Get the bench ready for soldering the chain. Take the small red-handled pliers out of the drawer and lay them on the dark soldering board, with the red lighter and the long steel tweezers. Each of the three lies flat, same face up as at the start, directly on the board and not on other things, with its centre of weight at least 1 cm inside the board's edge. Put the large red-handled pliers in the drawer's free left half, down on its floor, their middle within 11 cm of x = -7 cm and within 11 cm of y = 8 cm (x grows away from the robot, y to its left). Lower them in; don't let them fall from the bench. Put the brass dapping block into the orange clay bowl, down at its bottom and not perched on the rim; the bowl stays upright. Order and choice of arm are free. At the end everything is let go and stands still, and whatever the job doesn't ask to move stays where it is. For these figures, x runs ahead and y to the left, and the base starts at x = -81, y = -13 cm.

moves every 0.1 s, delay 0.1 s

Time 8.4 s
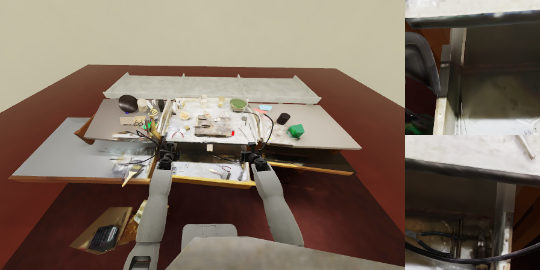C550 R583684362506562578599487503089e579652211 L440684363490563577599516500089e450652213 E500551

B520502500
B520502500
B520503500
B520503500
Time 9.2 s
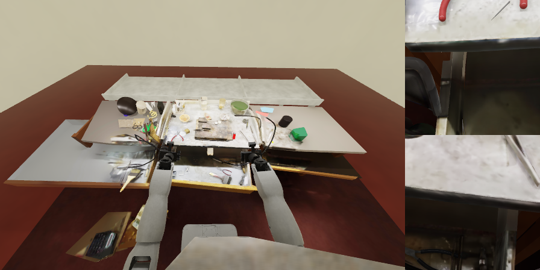C550 R582685362506562578599487503089e577653210 L439686363490563577599516499089e449653213 E500551

B519503500
B519502500
B519502500
B520502500
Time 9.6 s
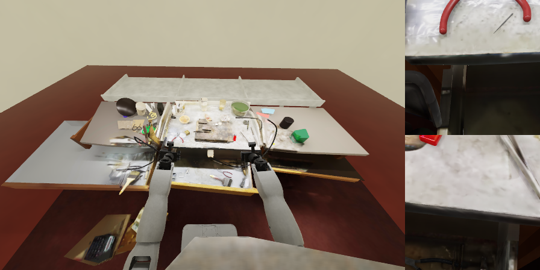C552 R586688357505562579599487505089e584656205 L443689355489563577599516501089e456656205 E500551

B520503500
B520503500
B520503500
B520503500
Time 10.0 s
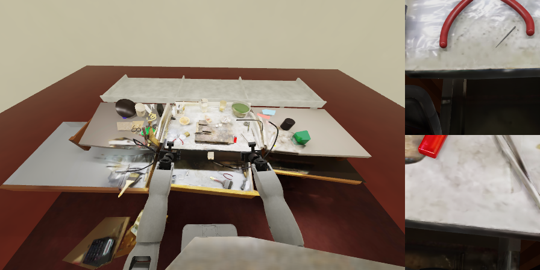C551 R581688359506562578599487503089e576656207 L438688360490563577599516500089e448656209 E500551

B520503500
B520503500
B520503500
B519502500
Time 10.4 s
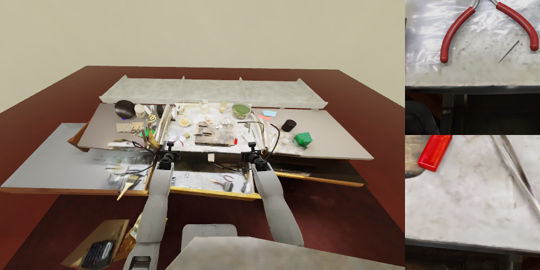C550 R587684360507562578599487502089e581652208 L444685363491563577599516499089e453652212 E500551

B519502500
B519502500
B520503500
B520503500
